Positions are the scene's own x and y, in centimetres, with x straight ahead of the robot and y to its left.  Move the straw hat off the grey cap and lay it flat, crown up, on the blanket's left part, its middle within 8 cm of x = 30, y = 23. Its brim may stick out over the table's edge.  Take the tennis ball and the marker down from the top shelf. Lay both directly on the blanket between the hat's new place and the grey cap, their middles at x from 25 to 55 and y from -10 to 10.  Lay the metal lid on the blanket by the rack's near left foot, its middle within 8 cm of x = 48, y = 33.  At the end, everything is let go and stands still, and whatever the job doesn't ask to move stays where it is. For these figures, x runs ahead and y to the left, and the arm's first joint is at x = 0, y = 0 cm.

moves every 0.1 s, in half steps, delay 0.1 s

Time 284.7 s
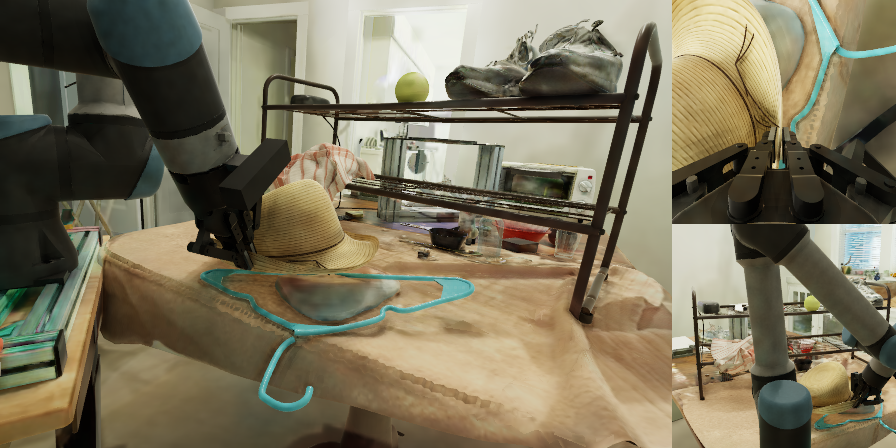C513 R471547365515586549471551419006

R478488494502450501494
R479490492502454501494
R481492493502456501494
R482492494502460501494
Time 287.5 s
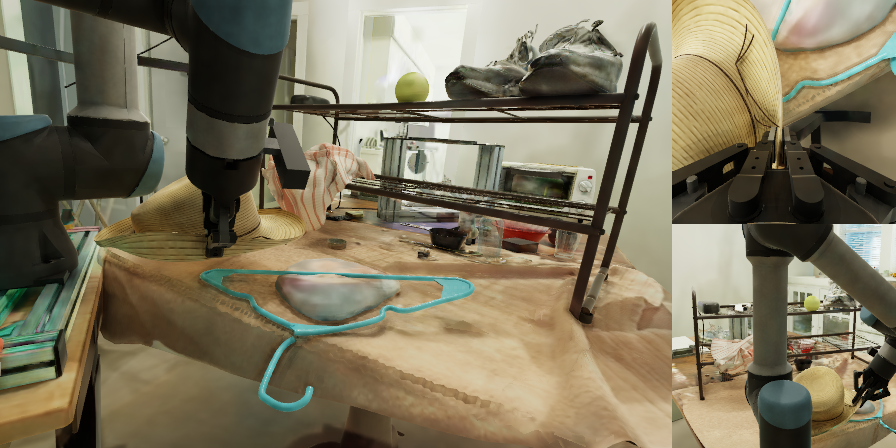C513 R462542361475585546535552422006

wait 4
R501502519
R499510564499496502494
R489520633498494503494
R470532705497490505494
R438542765496486507494
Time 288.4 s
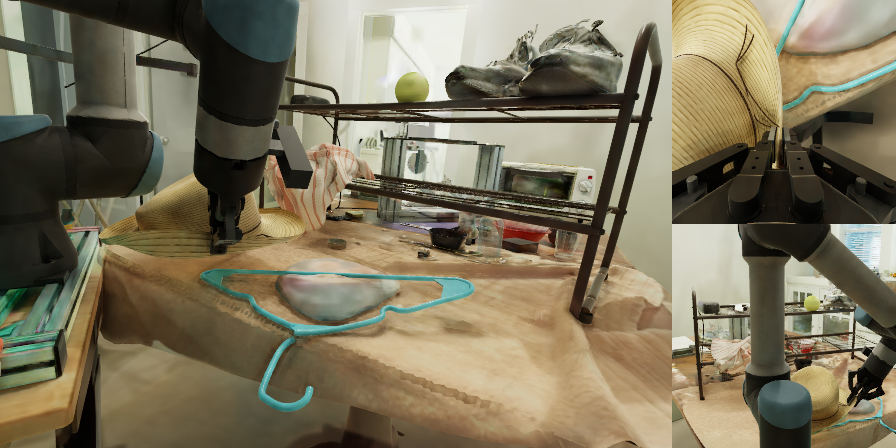C513 R461542365474585545536552422006

R440536722497488505494
R407540738497488505494
R375542737497486505494
R394534686499490506494
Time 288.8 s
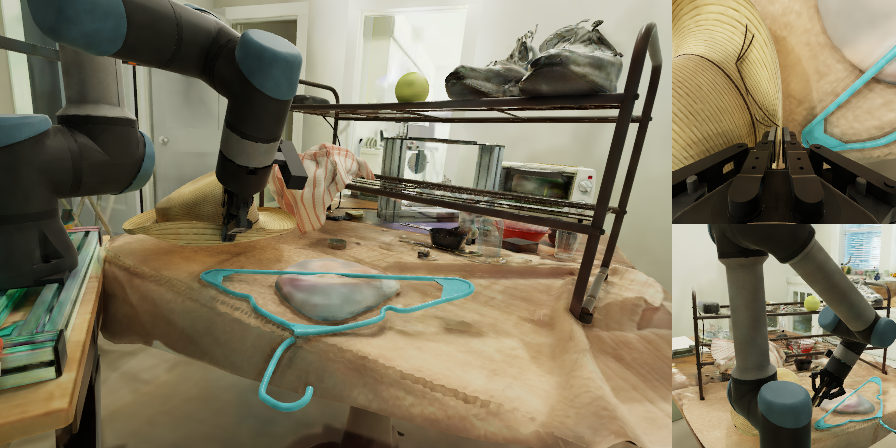C513 R455547396469585542539552424006

R373534681499488506494
R370532655499490506494
R385526625499492506494
R412520587500494504494
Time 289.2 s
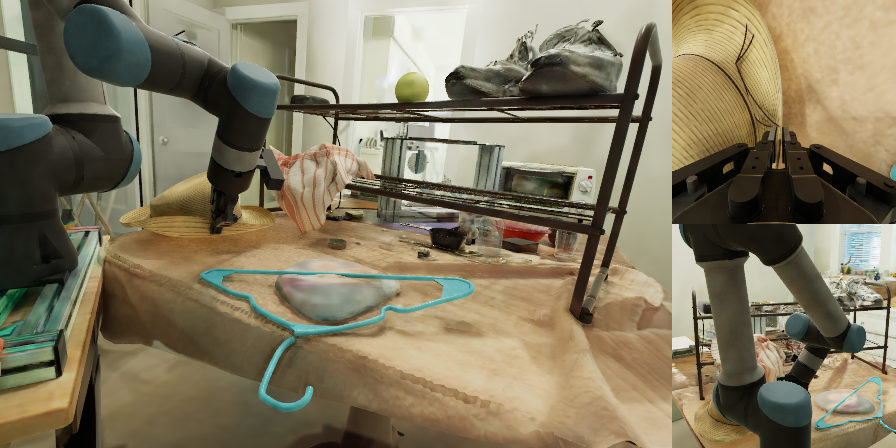C513 R442550416466585540541552425006

R444514553
R468508527
R483504513
R491504507
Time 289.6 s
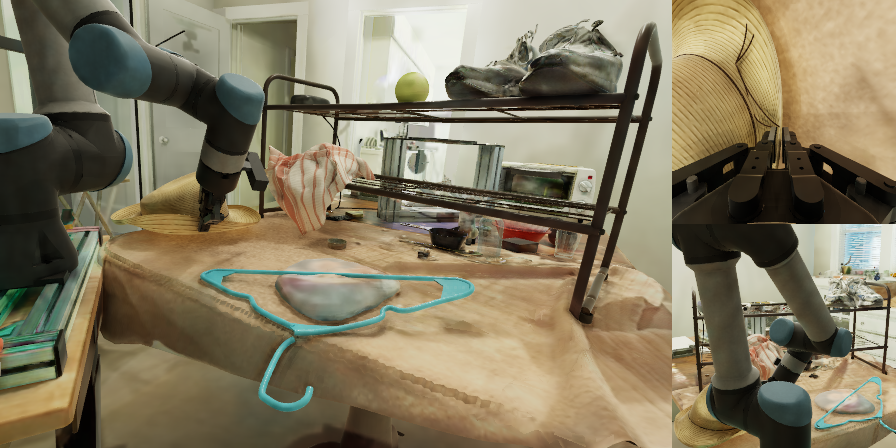C513 R432553427463585539543552426006

R495502504
R496502502
hold
hold
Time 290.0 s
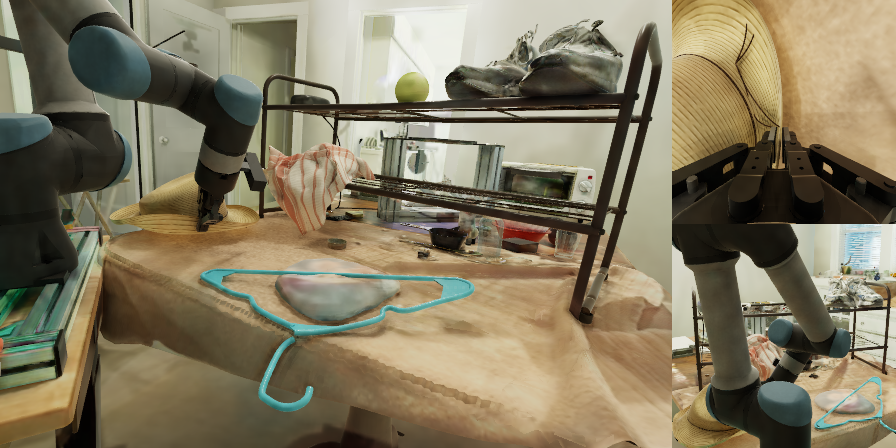C513 R431553427463584539543552426006

hold
R501502498
R501504498
R501506498
R501508498
R501508498
R501510498
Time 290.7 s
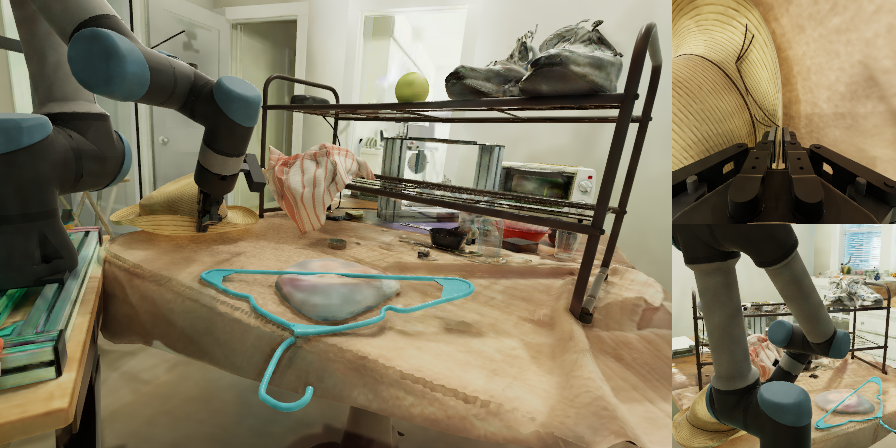C513 R431553427463585539542552426006

R501510498
R501510498
R501510498
R501510498
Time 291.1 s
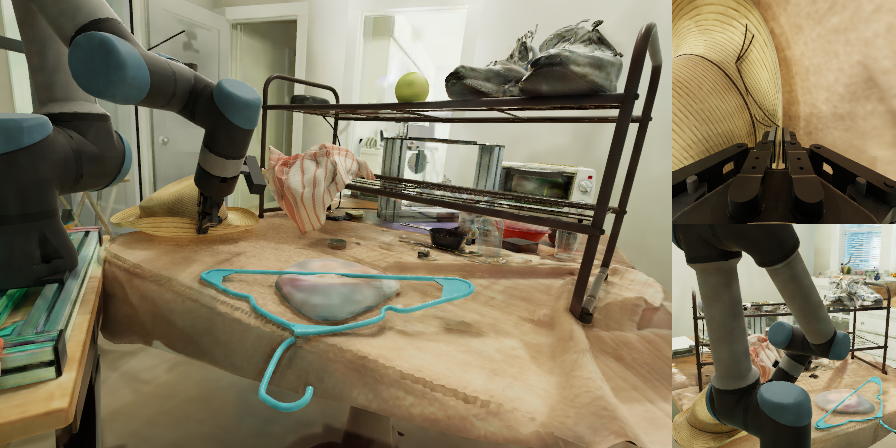C513 R431554427463585539543552426006

R501508498
R501508498
R501506498
R501504498
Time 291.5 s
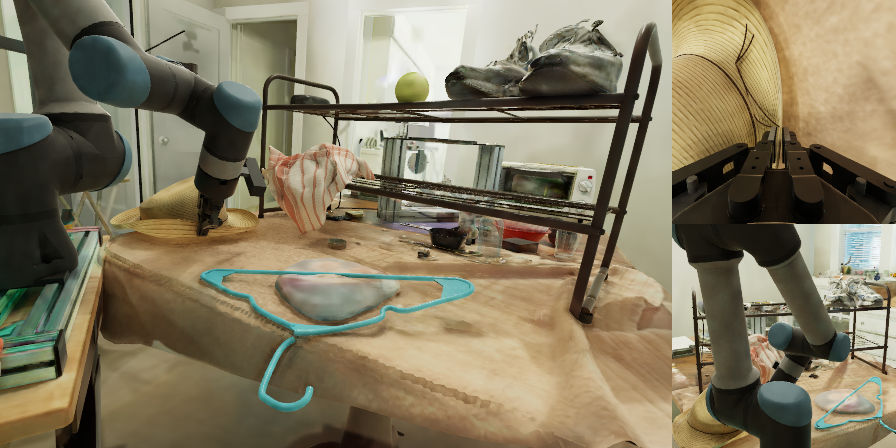C513 R431555427463585539543552426006

hold
hold
hold
hold
R500500500500500500525
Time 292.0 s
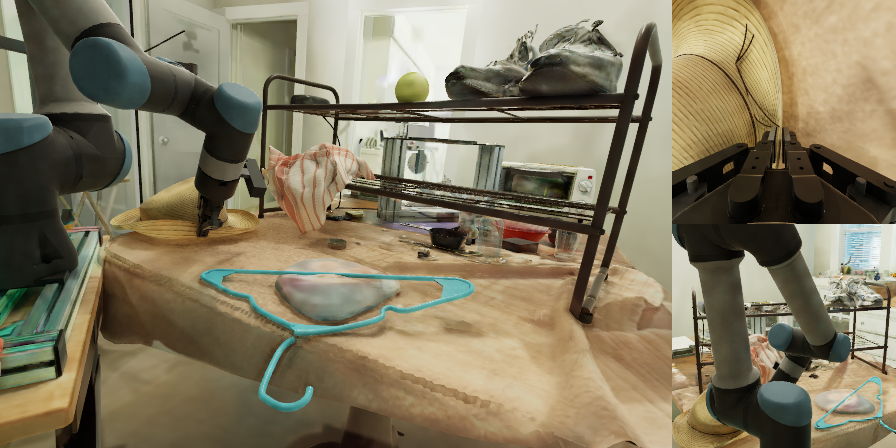C513 R432556427463584539542552426006

R500500500500500500525
R500498500500500500525
R501498498500500500525
R501496498500500500513
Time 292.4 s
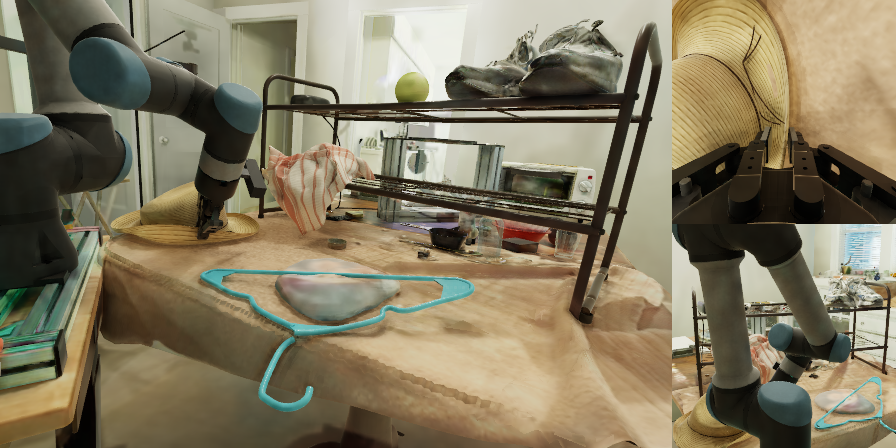C513 R432556427463584539542553426024

R501496498
R506486494
R511476490
R515468486
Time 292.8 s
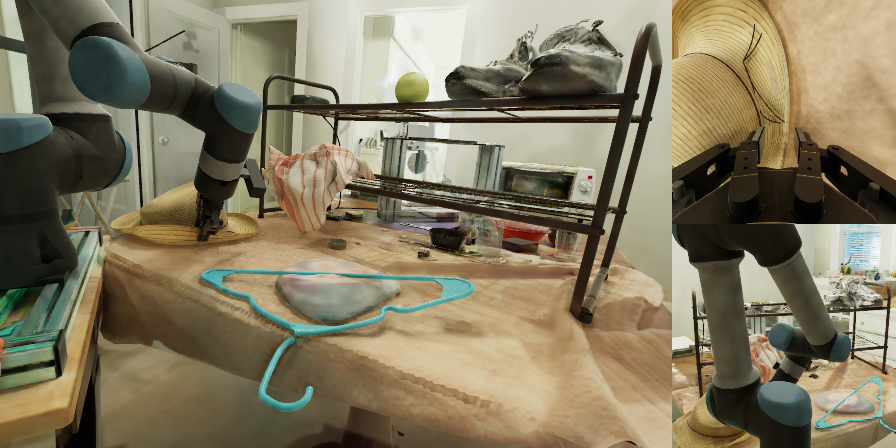C513 R431555427463584539542553426031

R519462483
R520458482
R521456480
R521456480
